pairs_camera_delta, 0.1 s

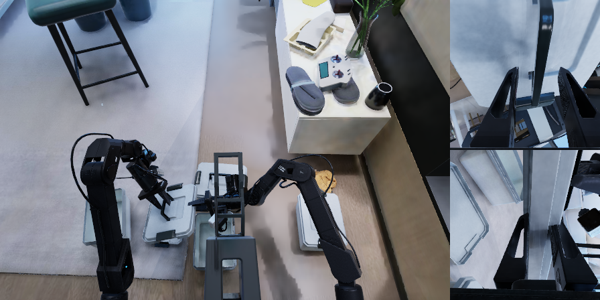R -123 216 1024, -98 16 11, -20 -77 -61, 19. L -225 198 1005, 47 80 37, 88 -39 -28, 33. Camera 1291, -2 -53 -85

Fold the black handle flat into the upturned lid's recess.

R: position x=+0 y=+0 z=+0 rotation rx=+0.0 ry=+0.1 rz=+0.0 grip=-19 | L: position x=+1 y=+7 z=-11 rotation rx=+0.1 ry=-1.0 rz=+1.2 grip=+1
